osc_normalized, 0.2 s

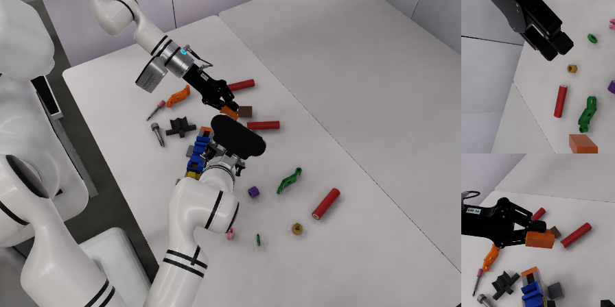R 359 -104 221, 43 61 -67, 53 -77 -36, 50. L 441 7 216, 45 -71 -54, -31 44 -84, 11. Camera 115 -540 935, 29 50 -82, 86 -51 0

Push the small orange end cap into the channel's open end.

[0.036, 0.090, 0.051, 0.099, 0.001, -0.034, -0.60, 0.001, 0.000, 0.003, 0.000, 0.000, 0.000, 1.00]
